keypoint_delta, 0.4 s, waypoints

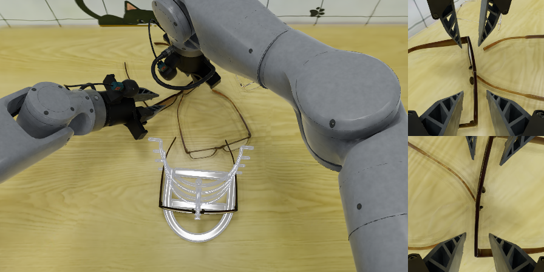R -24 795 401, -2 100 2, -66 -3 75, 25. L -98 805 348, 65 64 40, 52 0 -85, 26. Camera 849, 0 95 32, 100 0 0

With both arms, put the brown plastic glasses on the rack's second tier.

R501516500505501498499501504 L510511505501500495497500503
